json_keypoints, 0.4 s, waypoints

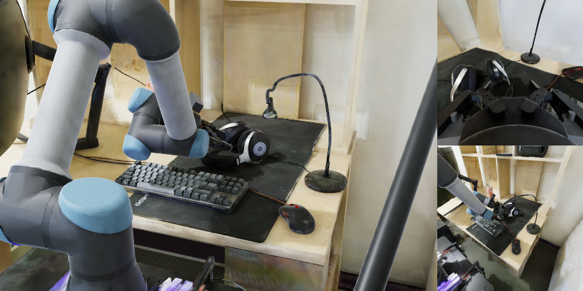R 642 -5 100, 46 -73 -51, -85 -52 -2, 85. Camera -620 -460 660, 86 33 -39, 36 -93 0
{"arm": {"points": [586.6, 82.9, 160.9, 686.5, 22.8, 101.3, 597.1, -31.9, 98.9]}}

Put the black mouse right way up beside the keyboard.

{"arm": {"points": [556.2, 53.2, 168.6, 669.4, 9.8, 118.8, 598.7, -66.0, 134.7]}}
